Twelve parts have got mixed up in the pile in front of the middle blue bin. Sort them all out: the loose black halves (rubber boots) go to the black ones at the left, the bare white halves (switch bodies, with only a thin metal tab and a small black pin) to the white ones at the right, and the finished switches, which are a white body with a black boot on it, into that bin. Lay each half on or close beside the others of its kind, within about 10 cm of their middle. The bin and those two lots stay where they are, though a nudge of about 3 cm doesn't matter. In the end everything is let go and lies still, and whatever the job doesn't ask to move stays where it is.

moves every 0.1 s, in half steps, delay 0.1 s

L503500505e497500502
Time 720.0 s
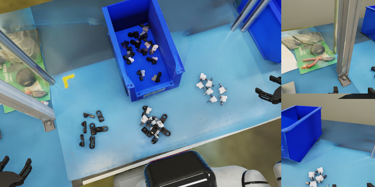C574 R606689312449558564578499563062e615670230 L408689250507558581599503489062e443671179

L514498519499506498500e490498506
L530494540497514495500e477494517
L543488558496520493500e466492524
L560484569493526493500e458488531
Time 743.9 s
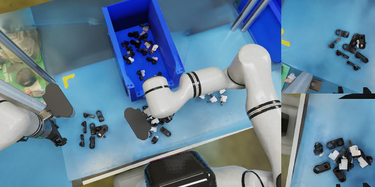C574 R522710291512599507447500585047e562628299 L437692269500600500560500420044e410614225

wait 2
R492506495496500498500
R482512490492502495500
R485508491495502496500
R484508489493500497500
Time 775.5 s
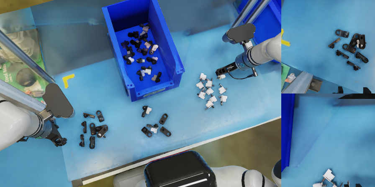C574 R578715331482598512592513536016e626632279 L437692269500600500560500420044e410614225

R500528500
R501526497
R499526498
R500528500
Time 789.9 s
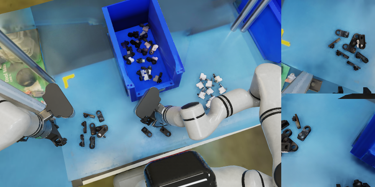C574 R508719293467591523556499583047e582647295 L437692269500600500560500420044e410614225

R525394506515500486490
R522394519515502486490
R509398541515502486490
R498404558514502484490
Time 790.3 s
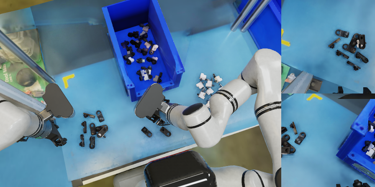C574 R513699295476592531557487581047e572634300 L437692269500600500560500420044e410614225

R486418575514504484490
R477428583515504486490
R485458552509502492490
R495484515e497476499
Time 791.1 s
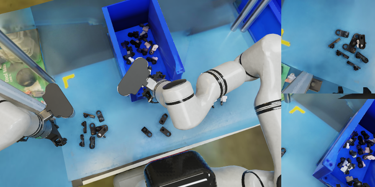C574 R510683310487590540556473578047e565618301 L437692269500600500560500420044e410614225

R503500501499506503490e503502501
R510502501497516507490e511506503
R521504503496526512490e521512503
R531504504493536516490e529518505
R536504505493542519490e531520504
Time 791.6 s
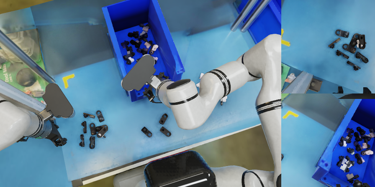C574 R512683310486591540569480570047e567620302 L437692269500600500560500420044e410614225

R539504506493544519490e533518503
R536504505493540516490e530516502
R529504505496532512490e522514501
R518502503498520508490e514510500
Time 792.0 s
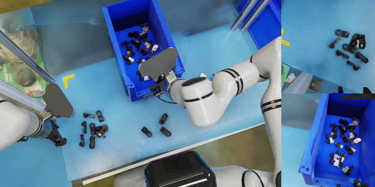C574 R519684311486591540588493547047e573623302 L437692269500600500560500420044e410614225

R508500502499508503490e507504500
hold
hold
hold
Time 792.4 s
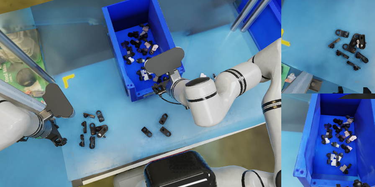C574 R520684311487591540591495541047e575625302 L437692269500600500560500420044e410614225

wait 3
R495506503499502503490e502504499
R479522511494508506490e502514499
R460542527489518512490e498526497
R448560545486524516490e497536495
R451576564490526514490e496540493
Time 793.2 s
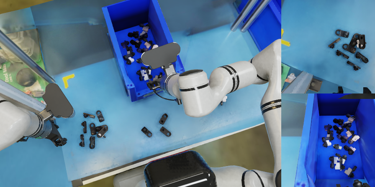C574 R515689316485592537594502533047e575627302 L437692269500600500560500420044e410614225

R463586580494528513490e495542492
R480586588499526510490e498544489
R499580585503522505490e498540489
R507566567504516502490e497530492
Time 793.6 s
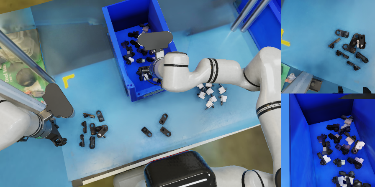C574 R510705333485591538598510514047e574635300 L437692269500600500560500420044e410614225

R506542539503508501490e498520494
R500518514e501510497
R497506499
hold
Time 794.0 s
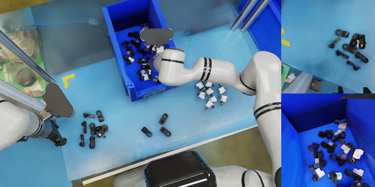C574 R511712341487591540599511508047e573639299 L437692269500600500560500420044e410614225

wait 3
R497512502
R496524505
R499530506
R498530504
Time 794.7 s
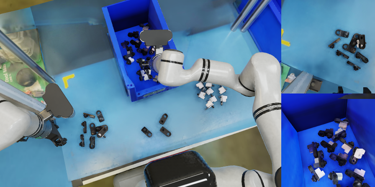C574 R510716341487591540599511509047e573640299 L437692269500600500560500420044e410614225

R499518503500500500514
R500508500500500500511
R498502501500500500509
R500500500
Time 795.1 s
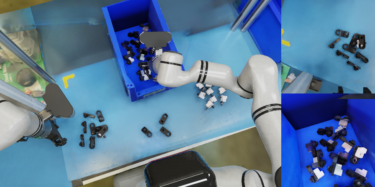C574 R510719342487591540599511508056e573641298 L437692269500600500560500420044e410614225

R503452489
R506406480
R507380484500484496490
R513384487496468490490
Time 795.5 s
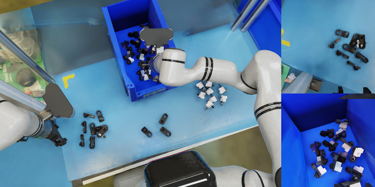C574 R510707338486591539599510511055e574635300 L437692269500600500560500420044e410614225

R510380496494464490493
R510380501493466488500
R506388525494466490500
R504396545494464490500
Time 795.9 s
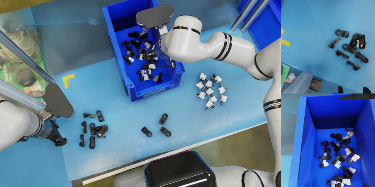C574 R512684338485594530593503537047e574621302 L437692269500600500560500420044e410614225

R502438534497482495500
R494474506
R497498495
hold
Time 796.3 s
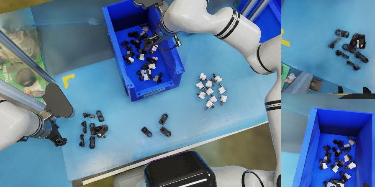C574 R513674343484595526588501547047e571612302 L437692269500600500560500420044e410614225

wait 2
R506500498e506500501
R518504495496494500500e521504503
R541506493494490502500e545510505
R564508493492486503500e570516503
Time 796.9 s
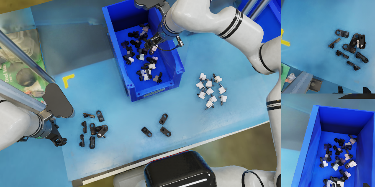C574 R515674342483596524586502551047e575613302 L437692269500600500560500420044e410614225

R584510487492480503500e589518498
R604510482494478502500e605520491
R619510472497474499500e615518480
R631512465498472497500e620514465
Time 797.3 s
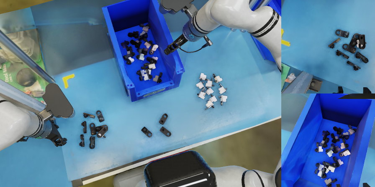C574 R531676338478596517576506565047e592616301 L437692269500600500560500420044e410614225

R640514452497470492500e618506454
R642512441500468488500e612500441
R639514429500466486500e604494432
R636514419498468482500e592486428
